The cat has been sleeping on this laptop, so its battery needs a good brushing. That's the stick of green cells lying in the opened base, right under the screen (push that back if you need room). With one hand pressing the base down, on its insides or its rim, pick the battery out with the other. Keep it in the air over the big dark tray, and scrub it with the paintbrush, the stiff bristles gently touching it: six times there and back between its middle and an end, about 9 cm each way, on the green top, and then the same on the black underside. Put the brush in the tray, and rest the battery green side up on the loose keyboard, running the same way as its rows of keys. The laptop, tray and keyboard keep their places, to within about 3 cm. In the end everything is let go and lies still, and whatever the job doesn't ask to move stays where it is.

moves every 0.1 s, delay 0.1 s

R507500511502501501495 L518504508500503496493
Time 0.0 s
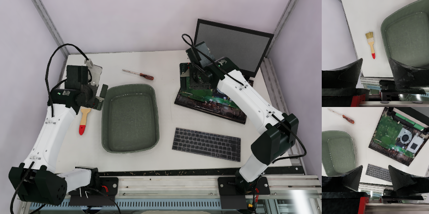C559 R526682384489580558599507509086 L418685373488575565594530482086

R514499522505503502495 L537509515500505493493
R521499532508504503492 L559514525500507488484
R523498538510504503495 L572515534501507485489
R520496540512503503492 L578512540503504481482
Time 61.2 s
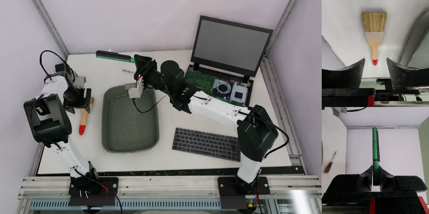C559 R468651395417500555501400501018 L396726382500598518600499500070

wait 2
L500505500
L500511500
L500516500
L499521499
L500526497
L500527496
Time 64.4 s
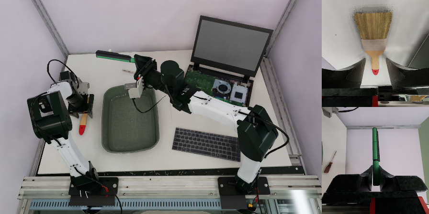C559 R468651395417500555501400501018 L396738382500598519600500499056

L500503497499499499460
L500503496499499499472
L500503496498499500476
L500503496498499500476
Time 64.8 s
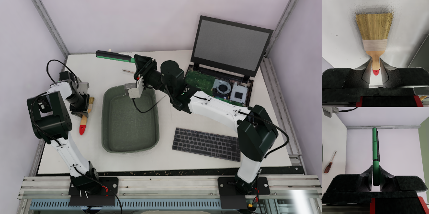C559 R468651395417500555501400501018 L396738382501598520600500499025

L500503496498499500477
L500503496
L500503496
L500503496
L500503496
L500503496
L500503496
L500503496
L500503496
L500503496
L500503496
L500503496
L500503496
L500503496
L496476517519495503490
L491449537540491506490
L491427535554489507490
L491406536562490508490
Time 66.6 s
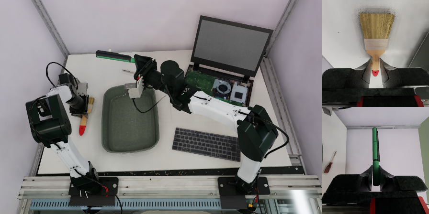C559 R468651395417500555501400501018 L396736381498595530600501503024

L492390538568492509490
L493384538570494509490
L496389534567496509490
L498393530564498508490
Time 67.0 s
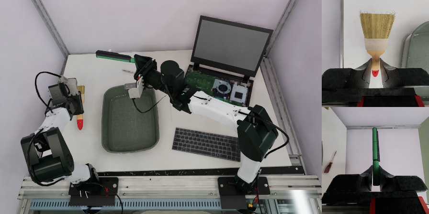C559 R468651395417500555501400501018 L394714384485563576599504516024

L500400529560500508490
L501403527557502509490
L502405526554503509490
L503404524552504510490
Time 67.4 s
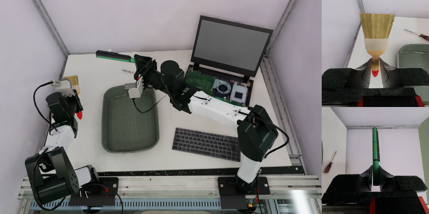C559 R468651395417500555501400501018 L395703388482529594598501519024

L506405522551505510490
L510410519548507509490
L519432518539509507490
L527448519532511505490
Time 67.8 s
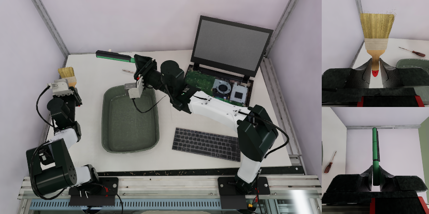C559 R468651395417500555501400501018 L394692395483498599599499517024

L544461518525515504490
L557468516519518503490
L566465510517520502490
L567463506516520502490
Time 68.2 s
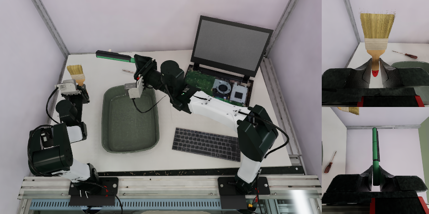C559 R468651395417500555501400501018 L407694400497492600600498503024

L567464502515520501490
L566468499514519501490
L566470496513519500490
L566469495512519499490
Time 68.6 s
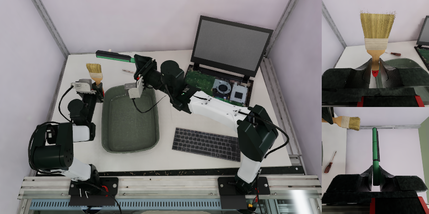C559 R468651395417500555501400501018 L427694400516489598599499484024

L559469495512517499490
L551468495512515498490
L533468497512510498490
L520466499512506498490
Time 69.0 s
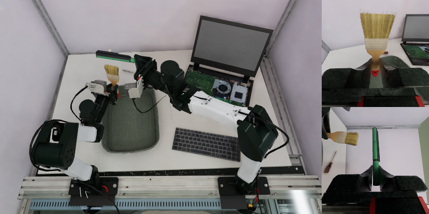C559 R468651395417500555501400501018 L442695399531490595595498469024

L511463500513504498490
L508463501513503498490
L507463501513503498490
L508463501513503498490
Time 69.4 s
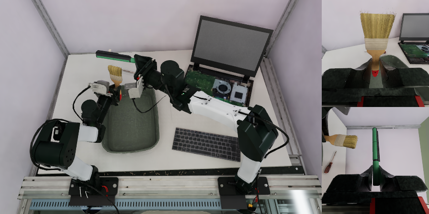C559 R468651395417500555501400501018 L443695398531490594595498468024

L507464501513502498490
L505468501511502498490
L503475501508501498490
L501484500505500499490
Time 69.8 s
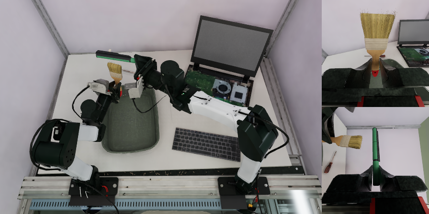C559 R468651395417500555501400501018 L444688399533481593594500467024

L500493500
hold
L499505500
L499505500
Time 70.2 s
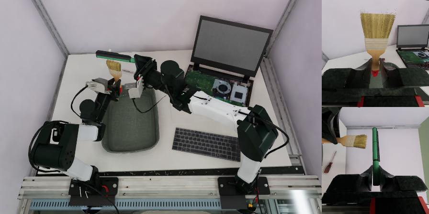C559 R468651395417500555501400501018 L445685399533478592594500466024

L499505500
L499505500
L499505500
L499505500
L499505500
L499504500
L499504500
L499504500
L499503500
L499502500
hold
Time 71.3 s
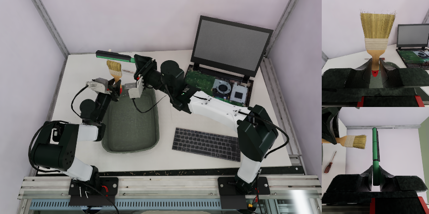C559 R468651395417500555501400501018 L445686399533479592594500466024

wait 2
L505492499501504497490
L510483499502507494490
L520478497503511493490
L529473495504514493490
L535474494505515494490
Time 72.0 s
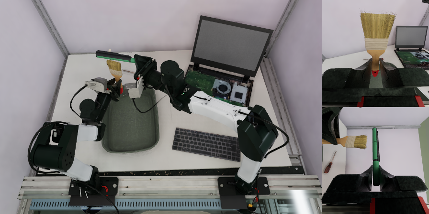C559 R468651395417500555501400501018 L447683399536477590593496462024

L537478492504515495490
L529483493503512496490
L520485495503509497490
L511486498503506497490
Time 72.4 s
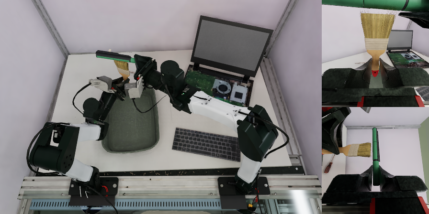C559 R468651395417500555501400501018 L456681396545475586587493452024

L507487499503504498490
L506487500503503498490
L505488500503503499490
L504488500503503499490
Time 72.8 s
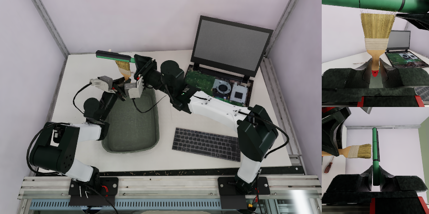C559 R468651395417500555501400501018 L457680396546474585587492451024

L504488500503503499490
L504489500503502499490
L503493499
L502494499
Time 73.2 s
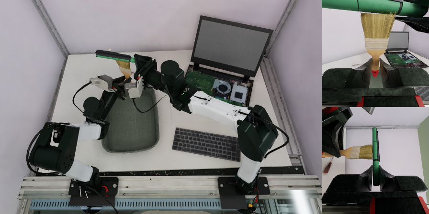C559 R468651395417499555502400500018 L458679396547473584586492450024

R500502500 L501495499
R500503500 L501496499
R500503500 L501496499
R500503500 L501496499
R500503500 L500496500
R500503500 L500497500
R500503500 L500497500
R500503500 L500496500
R500503500 L500497500
R500503500 L499497500
R500503500 L499497500
R500503500 L500497500
R500503500 L499497500
R500503500 L500497500
R500503500 L486497504501497500490
R500503500 L474497508501493500490
R500503500 L449498514501486500490
R500503500 L426498519501479499490
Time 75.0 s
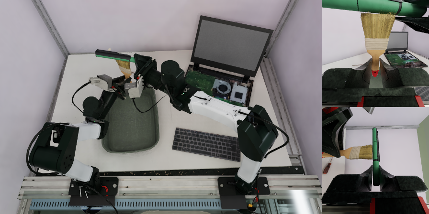C559 R468650395417498555502400500018 L456678397547473584586493449024

R500503500 L423498517500478499490
R501503500 L433499512500480498490
R501503501 L473500505499491498490
R501502501 L503500500499499498490
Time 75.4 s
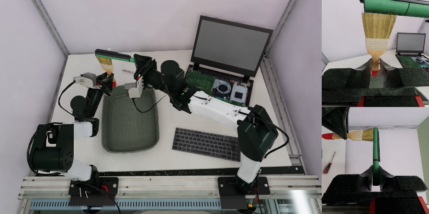C559 R468651395416499555501400500018 L436678402531472591594494466024

L537500493499508498490
L560500487499515498490
L564500484499517499490
R500502499 L552500484500514499490
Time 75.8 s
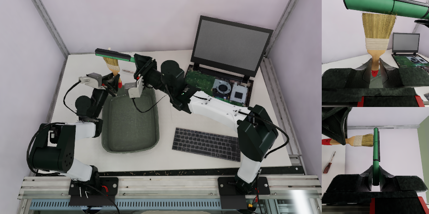C559 R468650395417499555502400500018 L452678399542472586589493454024

R499502499 L513499495500503500490
R499502499 L485499504500496499490
R499502499 L451499512500486499490
R499502500 L428499517500480499490
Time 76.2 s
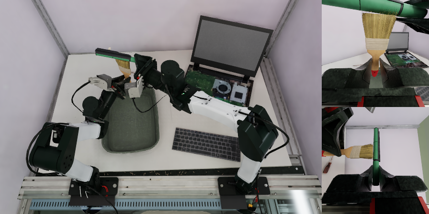C559 R468651395417499555501400500018 L455678397546473584587493450024

R500502500 L423499517500478499490
L432499512500480498490
L473500504500491498490
L504500499499499498490
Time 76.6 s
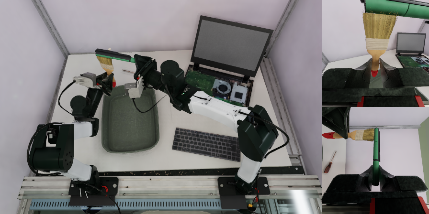C559 R468651395417500555501400501018 L436677402531472591594494466024

L537501493499509498490
L561501487499515498490
L564501484499517499490
L553501484499514499490
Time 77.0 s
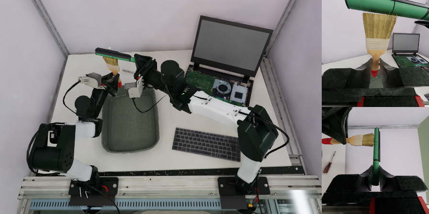C559 R468650395417499556502400500018 L452677399542472586589493454024

R500502500 L513501495499503500490
R499503499 L484501504500495500490
R499503499 L450501513500486499490
R499503499 L426501518500479499490
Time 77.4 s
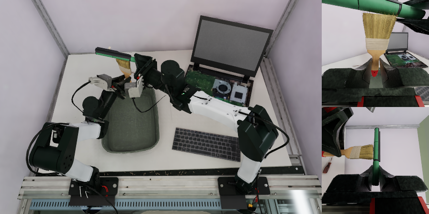C559 R468650395417499556502400500018 L455677397546472584586494450024

R500503500 L422501517499477499490
R500502500 L433502512499480498490
L473503504498491498490
L503503500498499498490
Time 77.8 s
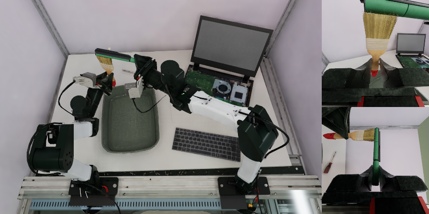C559 R468651395416499555501400501018 L436677402531471591594495466024

L537503493498509498490
L560503487498515498490
L564503484498517499490
L553503484499514500490
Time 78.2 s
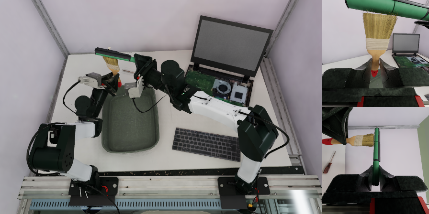C559 R468650395417499555502400500018 L451677399542471586589493454024

R500503500 L514502495499504500490
R500503500 L485502504499495500490
R499503500 L451502512499486499490
R500503500 L428502517499480499490
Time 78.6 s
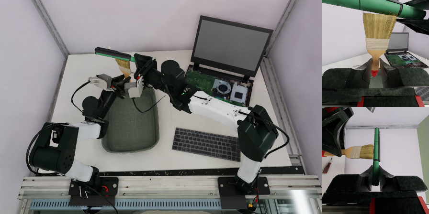C559 R468650395417499555502400500018 L455677397546472584587494450024

R500502500 L422502517499478499490
L433502512499480498490
L474502504499492498490
L505503499499500498490
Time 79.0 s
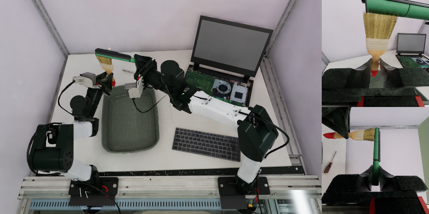C559 R468651395416500555501400501018 L436677402531471591594494466024

L537503492498509498490
L561503487498515499490
L565503484498517499490
L553503484499514500490
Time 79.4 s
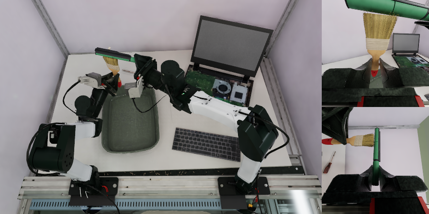C559 R468650395417499555502400500018 L452677399542472586589493454024

R500502500 L513502495499503499490
R499502500 L484501504500495499490
R500502500 L450501513500486499490
R500502500 L426501518500479499490
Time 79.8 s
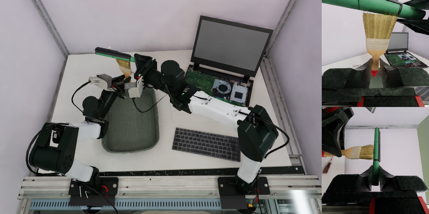C559 R468650395417499555502400500018 L455677397546472584586494450024

R500502500 L422502517499478499490
L433503512499480498490
L474503504498491498490
L504503499498499498490
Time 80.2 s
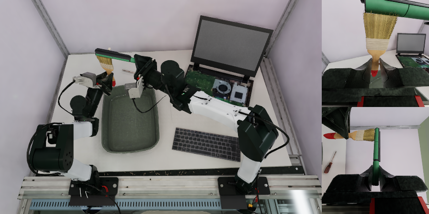C559 R468651395416500555501400501018 L436677402531471591594495466024

L537503493498509498490
L560503487498515498490
L564503484499517499490
L553502484499514499490
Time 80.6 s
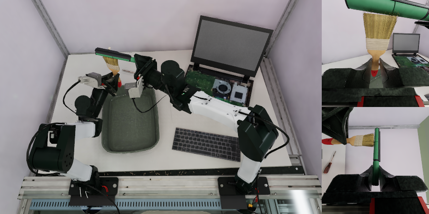C559 R468650395417499555502400500018 L451677399542472586589493454024

L514502495499504499490
R499502500 L484502504500496499490
R499502500 L452501512500486499490
L428501517500480499490
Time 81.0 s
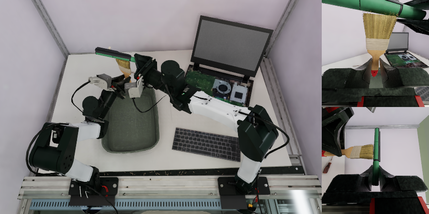C559 R468650395417499555502400500018 L455677397546472584587494450024

L423502516499478499490
L431502512499480498490
L472502504499491498490
L504502499499499498490
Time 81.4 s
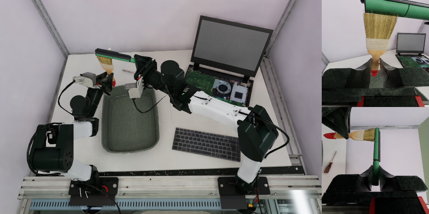C559 R468651395416500555501400501018 L436677402531472591594495466024

R500498500 L538502492499509498490
L561502487499515498490
L564502484499517499490
L553502484499514499490
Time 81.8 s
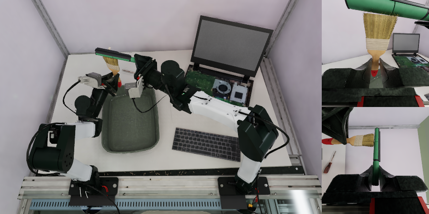C559 R468650395417499555502400500018 L451677399542472586589493454024

L527502490499507499490
L511501495
L502501498
hold
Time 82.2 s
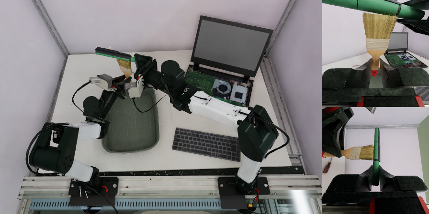C559 R468650395417499556502400500018 L458677397548472583586493449024

hold
L487500503500496499490
L475500507500493499490
L450501513500486499490
L428501518500480499490
L424501517500478499490
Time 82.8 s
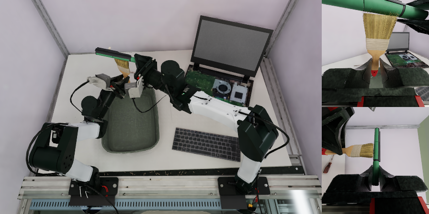C559 R468651395417499555501400500018 L450677399542472586589494454024

L434501512499480498490
L460502506499487498490
L475502503499492498490
R500498501 L483502502499494498490
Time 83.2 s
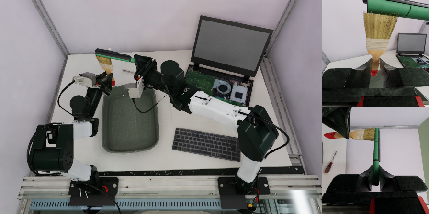C559 R468651395416500555501400501018 L437677402531472591594494466024

R500498501 L485503502499495498490
R501498501 L486503502499495498490
R501498501 L486503502499495498490
L488503501499495499490
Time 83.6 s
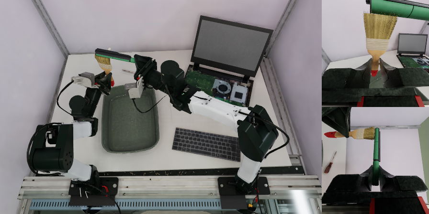C559 R468651395416500555501400501018 L435677402530471591594494467024

L492503501499496499490
L495504501498497499490
L497504500
L498505500
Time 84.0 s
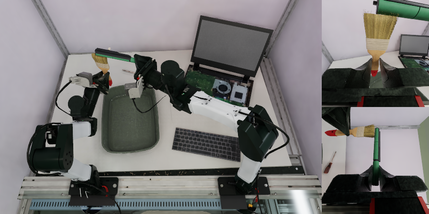C559 R468651395416499555501400501018 L433676402527471592595493470024

L500505500
L500504499
L500505499
L501504499
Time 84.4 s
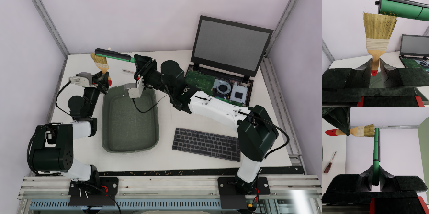C559 R468651395416499555501400501018 L433677402526471592595492471024

L501504499
L501504499
L501504499
L502503500
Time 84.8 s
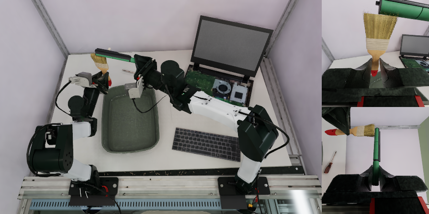C559 R468651395416500555501400501018 L433677402525471592595492471024

L502503500
L501502500
L501502500
L501502500
L501502500
L501502500
L501502500
L501501500
L501502500
L501502500
hold
L502509501496501500490
L502516502493501500490
R499498499486496509490 L504525503489502499490
R499497498472492517490 L506531503486502498490
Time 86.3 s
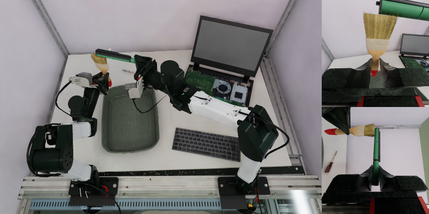C559 R468652395417501555501400503018 L433679402525474593595491472024

R498494497457488525490 L507531502486503498490
R497487496449486530490 L508528502487503498490
R497478495444486533490 L508522501490503498490
R494475493442486534490 L507516500492503498490
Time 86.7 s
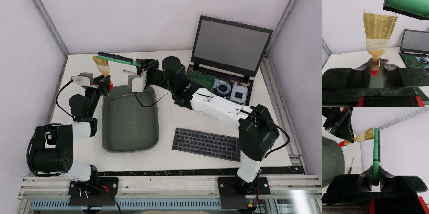C559 R469656396413507549519413546018 L433684403525482595595488472024

R493479490439485532490 L507512500494503499490
R492483489438485529490 L507510500496502499490
R493486488436485526490 L507508500497502499490
R494485488435485525490 L507506500497502499490
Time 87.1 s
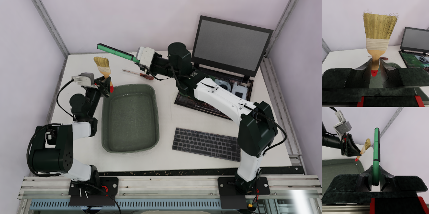C559 R468654396408507538532460586018 L433685403526484595595487472024

R495484486434485523490 L506506500497502499490
R496482485434485521490 L504506500
R496481485434485519490 L504504500
R497480484434485517490 L503502500
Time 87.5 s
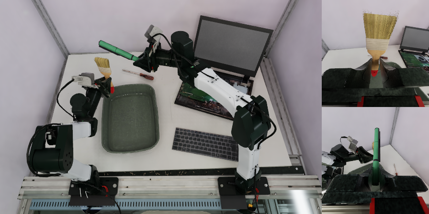C559 R467655396404508526527524593018 L434687403526486596595485472024

R498480484433484514490 L502501500
R499480484433483512490
R500480484433483509490
R502480484433482507490
